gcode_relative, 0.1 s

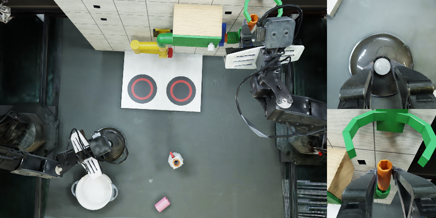R 245 -188 365, 92 8 -39, 10 -99 4, 20. L -41 200 34, 26 -46 -85, -87 -49 0, 25. Camera -2 0 949, 9 1 -100, 1 -100 -1

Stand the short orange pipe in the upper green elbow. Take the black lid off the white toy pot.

T1 G91 G1 X0.1 Y0.4 Z0.4 A0.0 B0.0 C0.0 S0.0
T2 G91 G1 X0.0 Y0.0 Z0.0 A0.0 B0.0 C0.0 S0.0
